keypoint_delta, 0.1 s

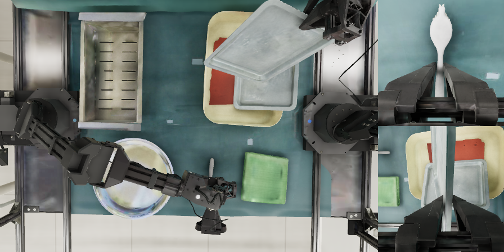R 212 485 193, -44 88 -15, 11 22 97, 10. L 61 843 -212, 1 100 -4, -100 1 7, 6. Camera 859, -1 100 -2, 100 1 0

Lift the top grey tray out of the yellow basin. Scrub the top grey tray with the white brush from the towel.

R500500500501502510499498491 L500500500506500499493501500
